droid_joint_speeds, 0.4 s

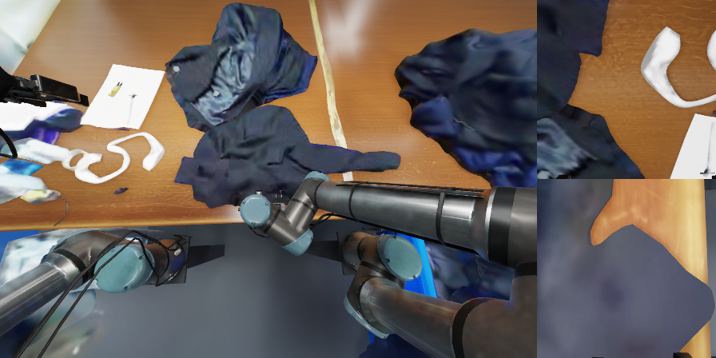R joints 144 -81 134 -148 -99 -33, 180 20 25, 18 -1 -98, -98 5 -18, 46. L joints 73 -127 112 -102 -83 -16, 364 442 422, 48 -1 -88, 0 100 -2, 88. Camera 51 7 744, 34 -4 -94, -4 -100 3

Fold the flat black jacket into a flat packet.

[0.00, 0.03, 0.01, -0.03, 0.00, 0.00, 0.47, 0.00, 0.00, 0.00, 0.00, 0.00, 0.00, 0.00]
